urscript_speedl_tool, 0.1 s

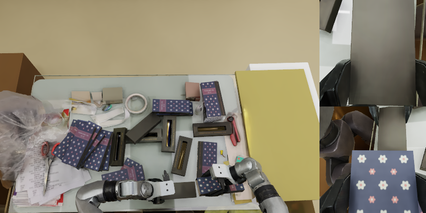R 171 969 100, -74 61 -28, -14 28 95, 61. L 19 1054 87, 48 88 2, 7 -2 -100, 56. Camera 1117, 1 92 38, 100 -1 0

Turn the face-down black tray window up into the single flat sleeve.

speedl(in_tool([0.000, 0.000, 0.000, 0.00, 0.00, 0.00]), a=5) # right
rq_move(80) # right
speedl(in_tool([0.000, 0.000, 0.000, 0.00, 0.00, 0.00]), a=5) # left
rq_move(92) # left
